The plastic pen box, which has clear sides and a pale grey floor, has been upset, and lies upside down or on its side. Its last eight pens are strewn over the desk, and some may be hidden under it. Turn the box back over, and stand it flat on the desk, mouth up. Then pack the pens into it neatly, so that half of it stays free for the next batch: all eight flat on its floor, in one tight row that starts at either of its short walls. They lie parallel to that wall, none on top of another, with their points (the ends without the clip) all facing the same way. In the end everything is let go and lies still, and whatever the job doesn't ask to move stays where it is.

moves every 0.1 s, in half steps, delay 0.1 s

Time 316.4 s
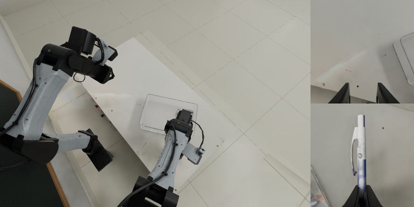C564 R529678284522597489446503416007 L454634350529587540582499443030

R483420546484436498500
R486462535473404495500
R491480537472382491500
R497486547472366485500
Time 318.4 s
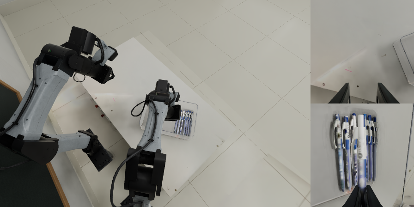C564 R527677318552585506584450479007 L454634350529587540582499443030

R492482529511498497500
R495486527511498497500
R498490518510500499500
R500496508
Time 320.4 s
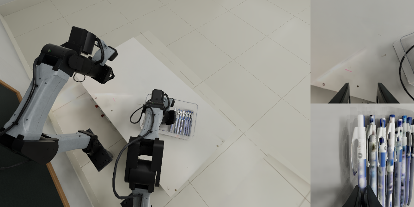C564 R524697322553584512584451477007 L454634350529587540582499443030

R509516495
R506516492
R506518489493498501500
R505518487493498501500
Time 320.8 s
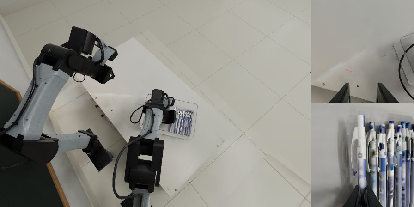C564 R524697323553584514584451476007 L454634350529587540582499443030

R505518487493498501500
R503516489493498501500
R503510492
R504504496
R502504496
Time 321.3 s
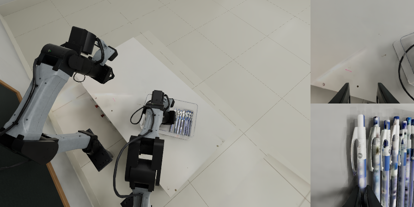C564 R524698322553584512584450478007 L454634350529587540582499443030

R500504497
R499504496
R497504497
R497504497
R497504497
R497502497
R497502497
R497504497
R499502499
R499502499
R499502499500500500512
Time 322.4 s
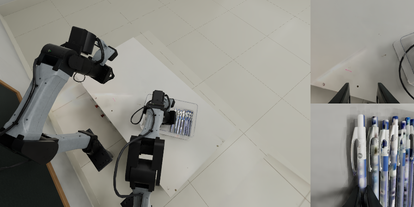C564 R525698322553584512584450478007 L454634350529587540582499443030

R499502499500500500512
R500502500501500501509
R494504500
R494504500
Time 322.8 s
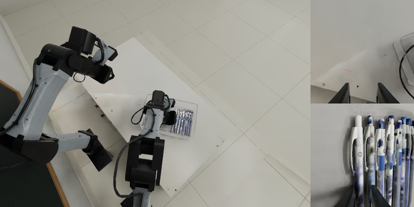C564 R526698322555583512583448478018 L454634350529587540582499443030

R494504500
R493498501
R493494501504500504500
R490466507511500503500
R487438512518500502500
R487398510527500502500
R490362507535502500500
R508340476540506501500
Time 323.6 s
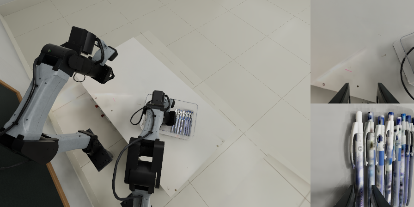C564 R524693320553584514584451477019 L454634350529587540582499443030

R521338447538508502500
R535360401529512508500
R550376373524516511500
R551388359519518512505
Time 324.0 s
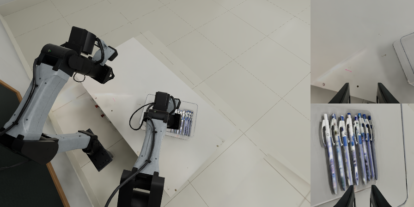C564 R529673307552583522583457465019 L454634350529587540582499443030

R546390354521518513505
R542394355522522515505
R539398353524524516500
R537402352524530519500
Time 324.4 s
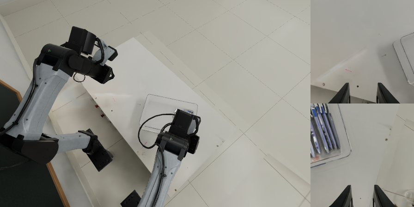C564 R540658282549585521578467447025 L454634350529587540582499443030

R532406351526532522500
R531402355529538522500
R531394361535542519500
R522400383535538517505
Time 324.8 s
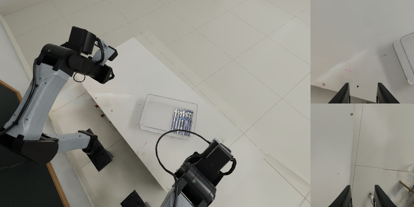C564 R550646254543589516563483424025 L454634350529587540582499443030

R513412403532534514505
R500434445525518509500
R495454477518508505500
R490470501511498500500
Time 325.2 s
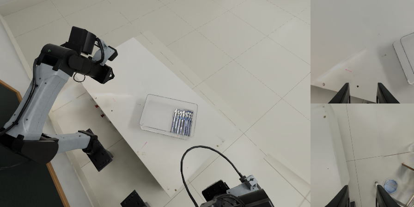C564 R553638239539590518547497412030 L454634350529587540582499443030

R493472507510496496500
R497468508507496490500
R503466509507496487500
R504466507507496487500
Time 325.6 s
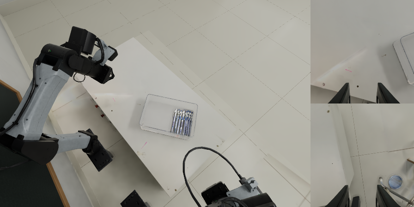C564 R551638239535592519548500412030 L454634350529587540582499443030

R505466509506496486500
R505470506506498486500
R503478503505500490500
R501484501503500492500
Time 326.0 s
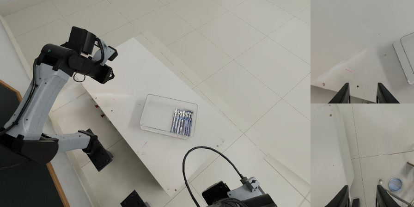C564 R552636240538590521549500413030 L454634350529587540582499443030

R503488503503500494500
R504494502
R504498502
hold
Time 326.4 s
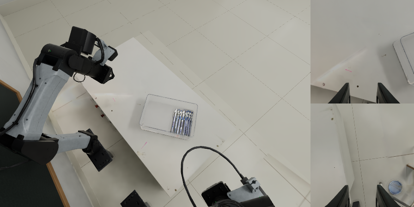C564 R552634240540589522549500413030 L454634350529587540582499443030

hold
hold
hold
hold
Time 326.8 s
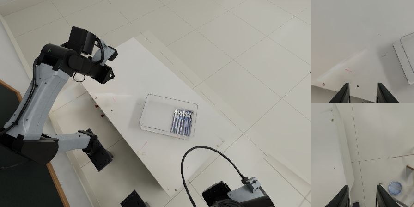C564 R552634240540589523549500413030 L454634350529587540582499443030

hold
hold
hold
hold
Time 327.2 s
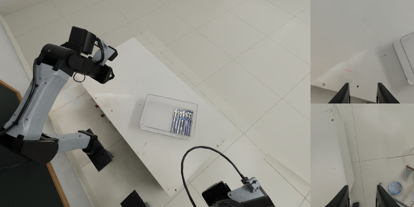C564 R552634240540589523549500413030 L454634350529587540582499443030

hold
hold
hold
hold
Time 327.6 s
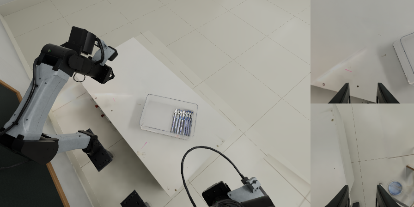C564 R552634240540589523549500413030 L454634350529587540582499443030

hold
hold
hold
hold
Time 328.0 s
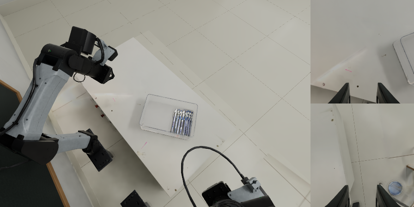C564 R552634240540589523549500413030 L454634350529587540582499443030

done
